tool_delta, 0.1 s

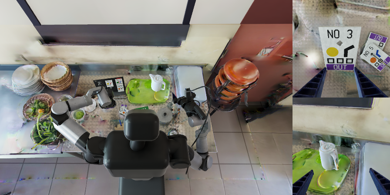R 262 1039 603, -30 26 92, 95 0 32, 103. L -272 1196 539, -4 98 20, 98 1 17, 53. Camera 1309, 1 88 47, 100 -2 0

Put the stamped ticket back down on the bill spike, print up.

L482513481499488500493
